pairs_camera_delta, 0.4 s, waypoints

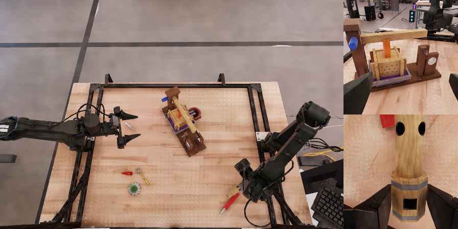R 352 305 954, 1 42 91, -56 -75 36, 32. L -156 49 913, 95 -9 28, 21 89 -41, 79. Camera 1043, -1 -43 -90

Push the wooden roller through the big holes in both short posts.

R: position x=-1 y=-1 z=-3 grip=-12 | L: position x=+0 y=+0 z=+0 rotation rx=+0.0 ry=+0.0 rz=+0.1 grip=-4
